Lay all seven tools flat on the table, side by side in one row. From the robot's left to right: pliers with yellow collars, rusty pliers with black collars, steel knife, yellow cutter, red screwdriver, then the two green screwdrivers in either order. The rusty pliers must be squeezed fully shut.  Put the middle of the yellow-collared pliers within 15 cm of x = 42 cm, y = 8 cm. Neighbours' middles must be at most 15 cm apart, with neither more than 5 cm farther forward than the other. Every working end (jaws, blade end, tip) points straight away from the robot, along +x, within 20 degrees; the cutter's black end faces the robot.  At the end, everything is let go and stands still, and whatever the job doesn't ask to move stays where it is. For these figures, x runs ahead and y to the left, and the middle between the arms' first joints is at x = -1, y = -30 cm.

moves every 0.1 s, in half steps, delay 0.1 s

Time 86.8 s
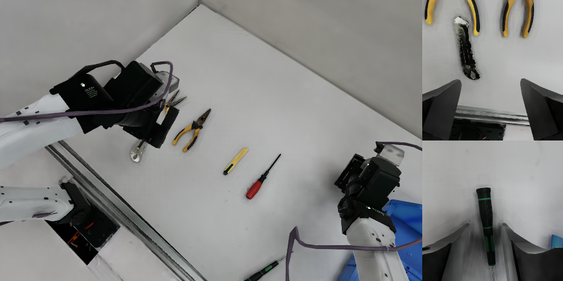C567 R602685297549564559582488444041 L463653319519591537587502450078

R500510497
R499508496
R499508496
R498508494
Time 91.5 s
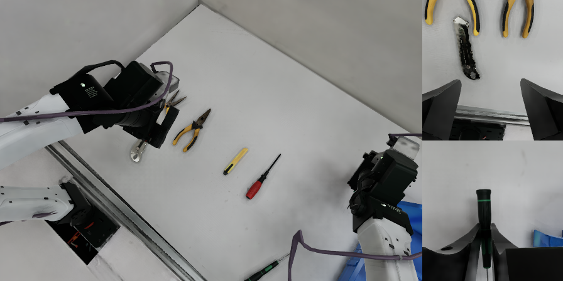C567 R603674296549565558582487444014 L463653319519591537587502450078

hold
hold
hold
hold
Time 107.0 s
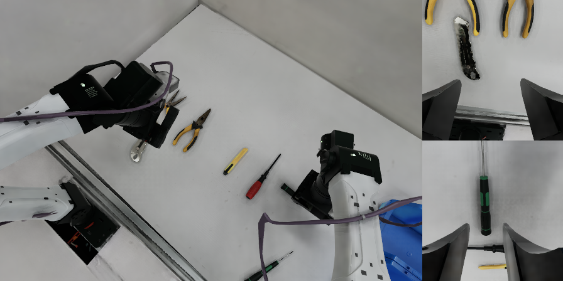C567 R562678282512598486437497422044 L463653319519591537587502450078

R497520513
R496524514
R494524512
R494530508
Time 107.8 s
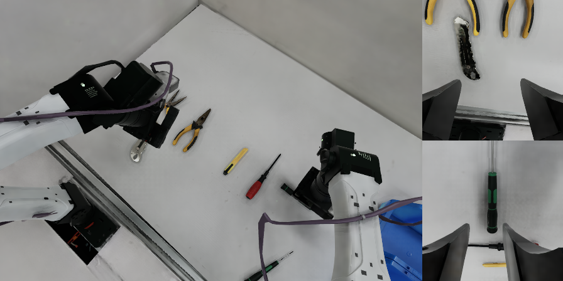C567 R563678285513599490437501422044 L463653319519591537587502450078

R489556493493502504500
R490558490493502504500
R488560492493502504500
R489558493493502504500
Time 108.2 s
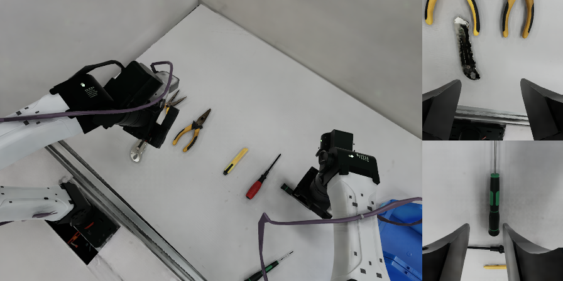C567 R563681285513599490437501422044 L463653319519591537587502450078

R489556493493502504500
R489558493493500504500
R488560489491500505500
R488564489491500505500
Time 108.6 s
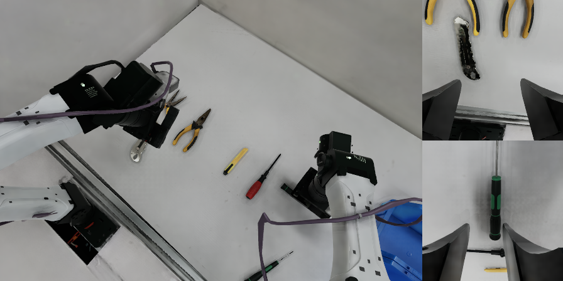C567 R563683286514599491437502423044 L463653319519591537587502450078

R488564489491500505500
R488562489491500505500
R488562489491500505500
R488560489491500505500
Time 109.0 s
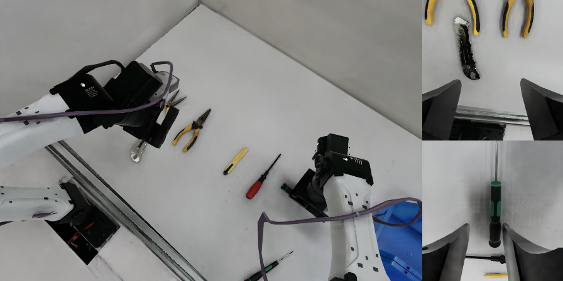C567 R563685286514599491437502423044 L463653319519591537587502450078

R488560489491500505500
R488562489491500505500
R489562486491500505500
R500500500500500500500
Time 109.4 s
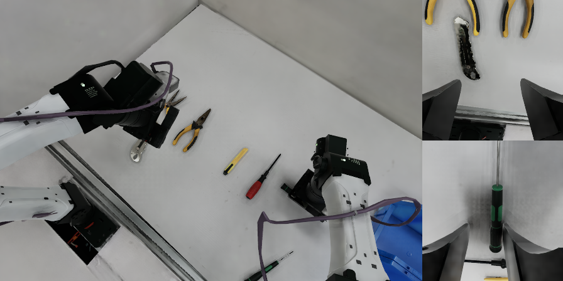C567 R563687286514599491437502423044 L463653319519591537587502450078

R500500500
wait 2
R500502503500500500460
R500502503500500500460
R500502503500500500470
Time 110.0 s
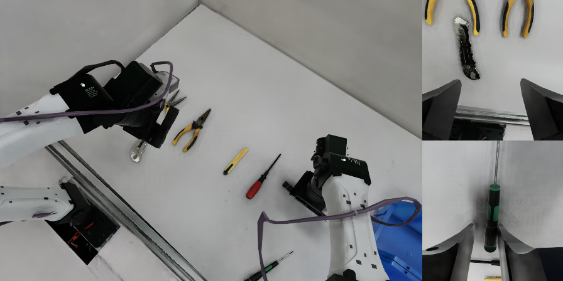C567 R563687286514599492437502423015 L463653319519591537587502450078

R500504500500500500486
R500504500500500500486
R499506498500500500486
R499490498
R499474498
R499448498
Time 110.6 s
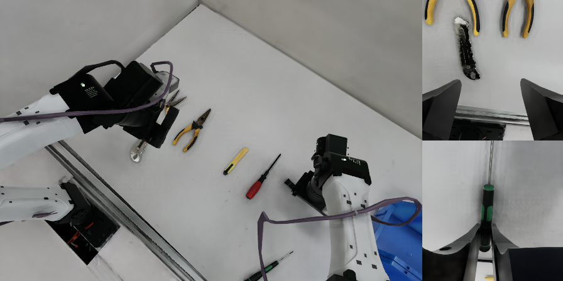C567 R563686286514599492437503423015 L463653319519591537587502450078

R499424498
R497436497
R497458490
R495480484
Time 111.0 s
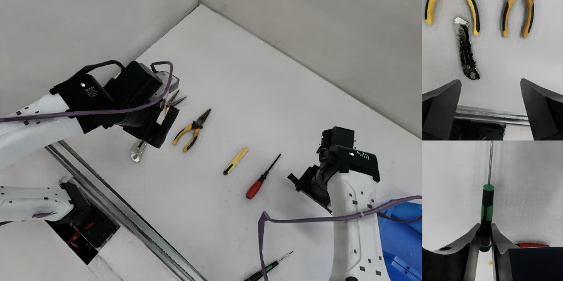C567 R564679288514599493437504423015 L463653319519591537587502450078

R496484485
R496484493
R498484494
R499484496
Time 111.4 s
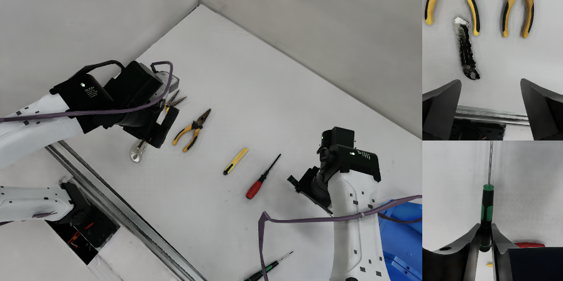C567 R564679286514599491437502423015 L463653319519591537587502450078

R499484498
R498486501
R498492501
hold
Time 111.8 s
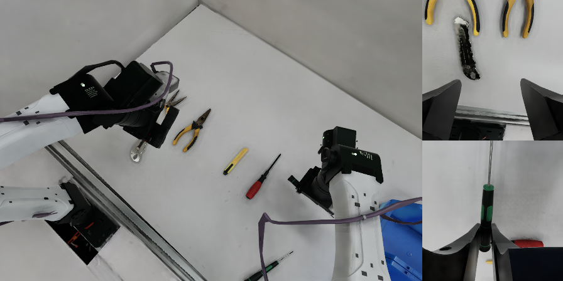C567 R564676286514599492437503423015 L463653319519591537587502450078

R500504500
R500504500
R500504500
R500504500
R500504500
R500504500
R500504500
R500504500
R500504500
R500504500
R500504500
R500504500
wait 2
R500504497498492501490
R501504494498484501490
R501504489498470501490
R502504483497458500490
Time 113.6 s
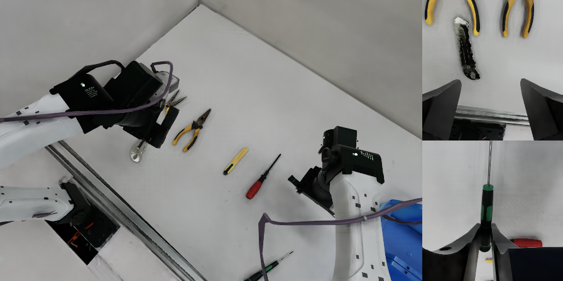C567 R563676286514599492439503421015 L463653319519591537587502450078

R502502477497448500490
R504492479500442500490
R506486482503438500490
R507486484503436500490
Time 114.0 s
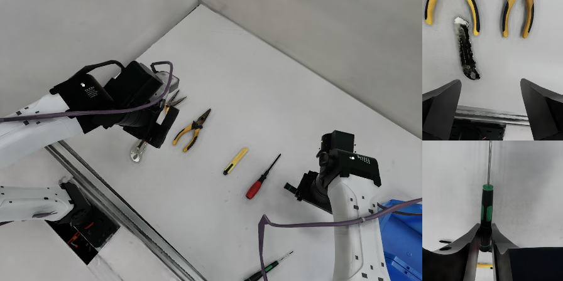C567 R562678283515599493460500408015 L463653319519591537587502450078

R510490481502436499490
R510492481502436499490
R509494480500436500490
R508492481503436500490
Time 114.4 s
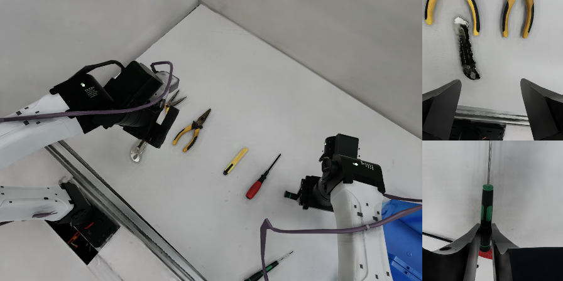C567 R562678279516599496487498401015 L463653319519591537587502450078

R509492482503436500490
R506492482503436500490
R506490485503436500490
R506492485504436502490
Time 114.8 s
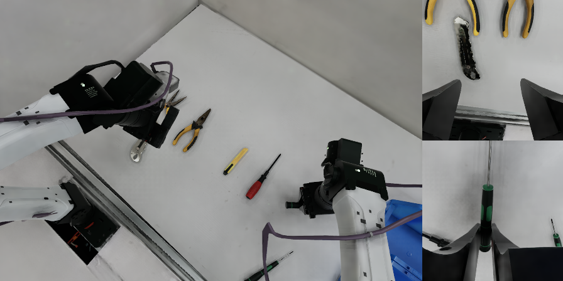C567 R562678276517599499515497401015 L463653319519591537587502450078

R506492485504436502490
R506494485504436502490
R506494485504436502490
R504494486504436502490
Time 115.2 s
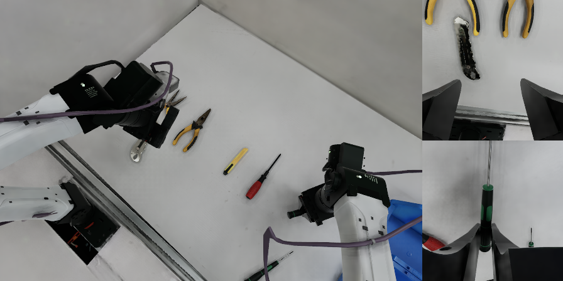C567 R562678272516599502542496409015 L463653319519591537587502450078

R504494486504436502490
R506492488506436501490
R507494489507438502490
R505494491507442502490
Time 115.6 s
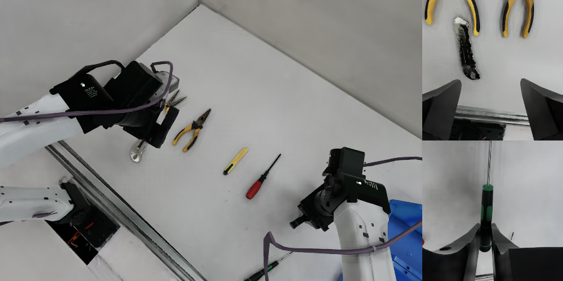C567 R562678269514599505565495425015 L463653319519591537587502450078

R506500495507448502490
R506506495507452502490
R504524499507464502490
R505538503508474501490
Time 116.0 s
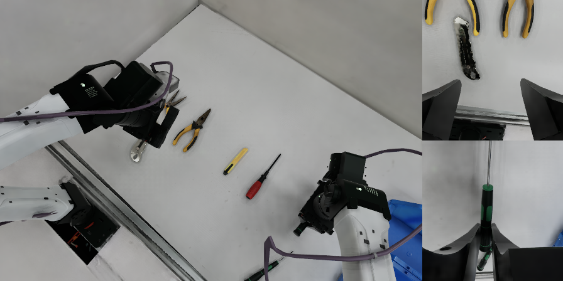C567 R562679266512599508580495440015 L463653319519591537587502450078

R505538509508484501490
R506532513510490502490
R505524516510492502490
R504526515510494502490
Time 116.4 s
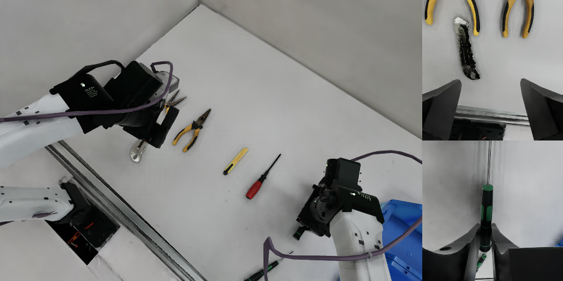C567 R562683266512599509583495444015 L463653319519591537587502450078

R503530510505496503490
R502532509505496503490
R502534509505496503490
R502538506503496503490
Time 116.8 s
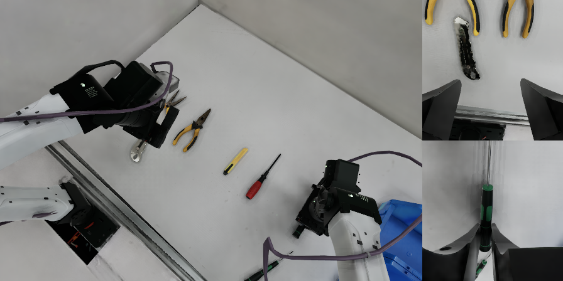C567 R562685267512599512583496444015 L463653319519591537587502450078

R501534504501496504490
R502516506501496504538
R501504504501496504538
R501506502499496506534
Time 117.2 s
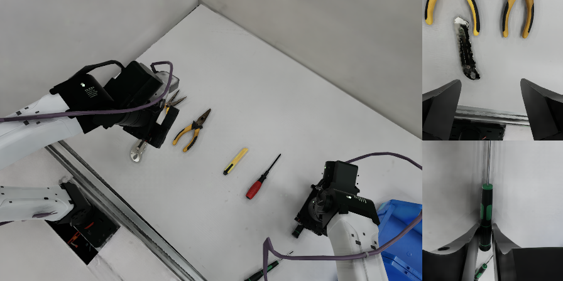C567 R562686267513598512583496444049 L463653319519591537587502450078

R500506503499496506500
R501506504501496504500
R502506506
R502506506
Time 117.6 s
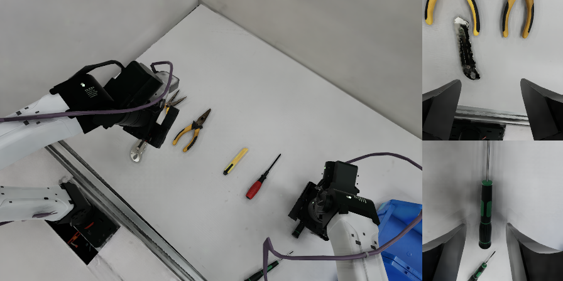C567 R562686266512599511583496445052 L463653319519591537587502450078

R502506506
R502506506
R502506506
R501506507
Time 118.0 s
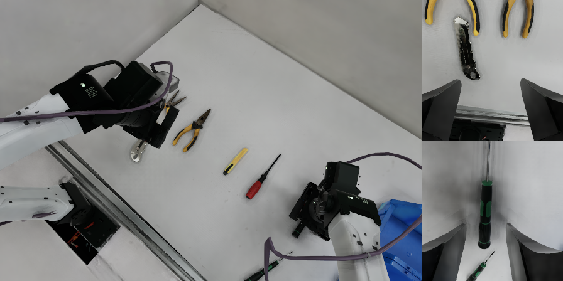C567 R562686266511599512584497446052 L463653319519591537587502450078

R501506507
R501504507
R502502506
R502498506
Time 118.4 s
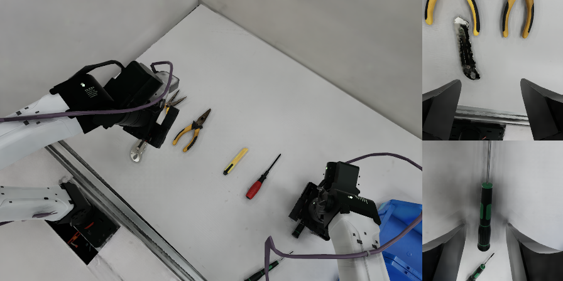C567 R563687266510599512584498446052 L463653319519591537587502450078

R502496506
R501496504
hold
hold
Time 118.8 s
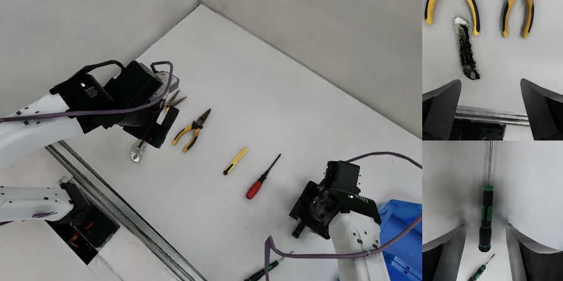C567 R563686267511599513584498446052 L463653319519591537587502450078

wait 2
R499482498
R499460498
R490432488498504501500
R480410475498508501500
R458422449497516503500
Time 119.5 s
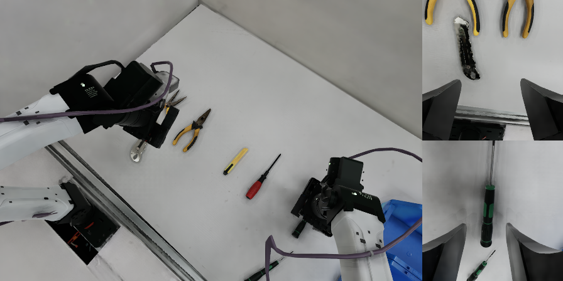C567 R563683268511599513584498446052 L463653319519591537587502450078

R442430432500526500500
R431448425500530500500
R422476411496532501493
R427494410493536501493
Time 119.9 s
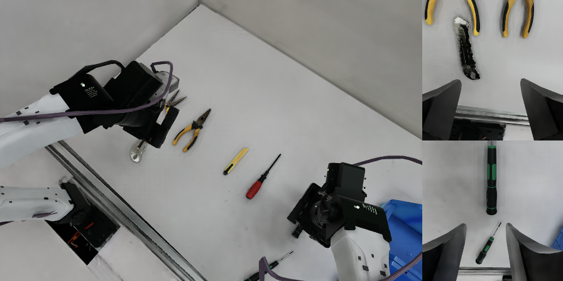C567 R555673261511598514578500438051 L463653319519591537587502450078

R435502411493536498495
R438502414495538497500
R440500420499538496500
R445502423499536496500
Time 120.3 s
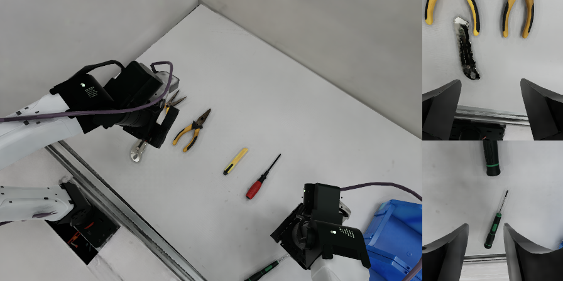C567 R545673251511599510570499429046 L463653319519591537587502450078

R462504441499530496500
R474512452498526494494
R480522457496524495494
R482528456496520495500
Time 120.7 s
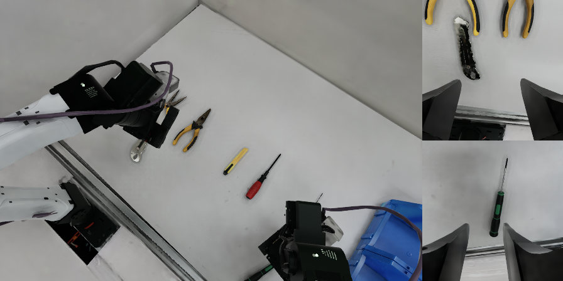C567 R538674244512599509561499421041 L463653319519591537587502450078

R484526461498516494500
R489518470501514494500
R493514475501512494500
R494514474501512494500
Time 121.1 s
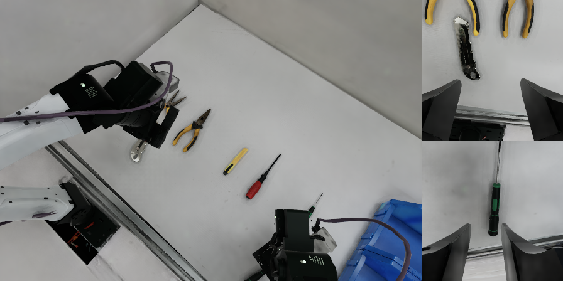C567 R535677241512599507557499418040 L463653319519591537587502450078

R496514473501510494500
R494516471499510493500
R497512474499508493500
R499510477499506493500
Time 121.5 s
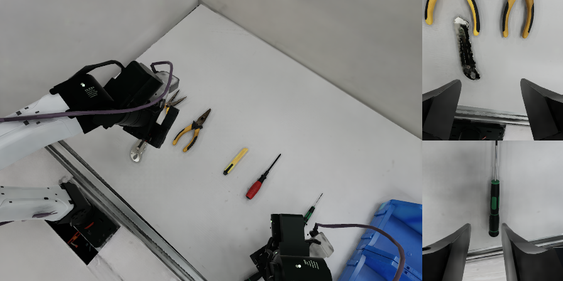C567 R534679240513599507554499416040 L463653319519591537587502450078

R504506479499506493500
R505504481498504494500
R504504479498504494500
R504504479498502494500
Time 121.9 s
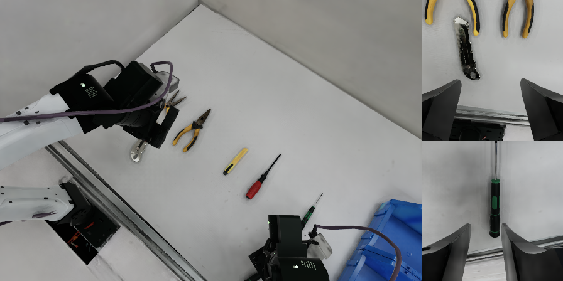C567 R534679240513599507553499415040 L463653319519591537587502450078

R505504481
R504502486
R502500493
R502502496
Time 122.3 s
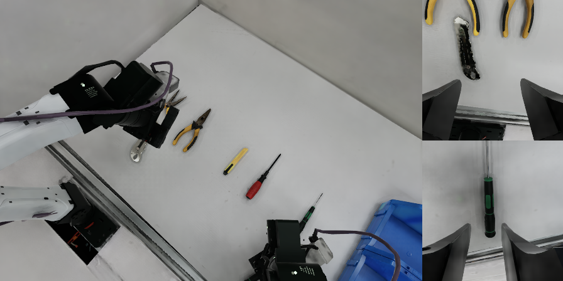C567 R534679238516599507552498415040 L463653319519591537587502450078

hold
R499502496
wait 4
R499506496
R498510494
R496516493
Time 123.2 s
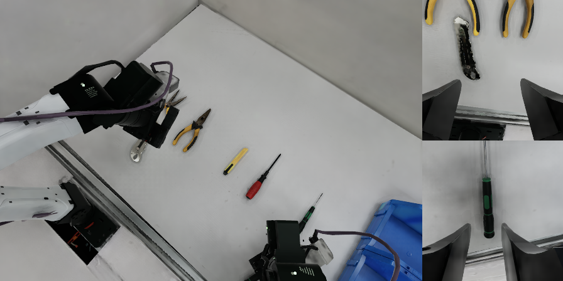C567 R534680237516599506552497415040 L463653319519591537587502450078

R496516495501498502500
R496516501
R495514507506496501500
R495514509506496501500
